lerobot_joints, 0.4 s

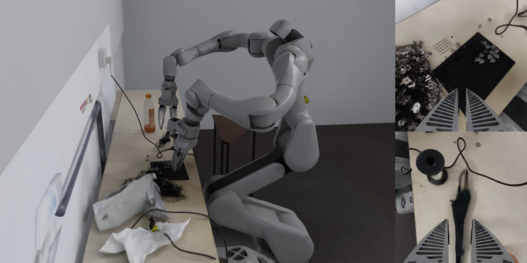R joints 16 -81 -100 -106 19 -29 63, 479 -348 64, 8 22 -97, 98 -17 5, 49. L joints 25 59 50 -119 -106 75 35, 461 126 52, 25 -28 -93, -67 -74 4, 13. Camera 547 1784 816, -10 -93 -34, -99 11 0
{"right_j1.pos": 15.7, "right_j2.pos": -81.2, "right_j3.pos": -100.4, "right_j4.pos": -106.0, "right_j5.pos": 18.9, "right_j6.pos": -28.5, "right_j7.pos": 63.0, "right_grip.pos": 41, "left_j1.pos": 24.7, "left_j2.pos": 59.4, "left_j3.pos": 49.9, "left_j4.pos": -119.0, "left_j5.pos": -106.0, "left_j6.pos": 74.9, "left_j7.pos": 34.8, "left_grip.pos": 11}

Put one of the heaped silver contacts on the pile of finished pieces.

{"right_j1.pos": 19.0, "right_j2.pos": -81.4, "right_j3.pos": -98.9, "right_j4.pos": -109.7, "right_j5.pos": 19.1, "right_j6.pos": -33.3, "right_j7.pos": 66.1, "right_grip.pos": 42, "left_j1.pos": -13.8, "left_j2.pos": 41.5, "left_j3.pos": 96.9, "left_j4.pos": -106.1, "left_j5.pos": -146.7, "left_j6.pos": 45.5, "left_j7.pos": 63.6, "left_grip.pos": 12}
